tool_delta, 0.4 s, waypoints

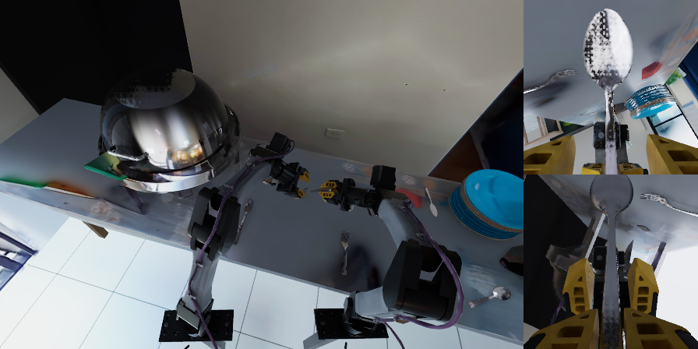R 225 648 469, -80 38 46, -31 40 -86, 12. L 167 675 502, 75 67 2, 32 -39 86, 43. Camera 850, 2 77 63, 100 -3 0

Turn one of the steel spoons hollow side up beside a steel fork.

R500501500500500500488 L495501514501500499501
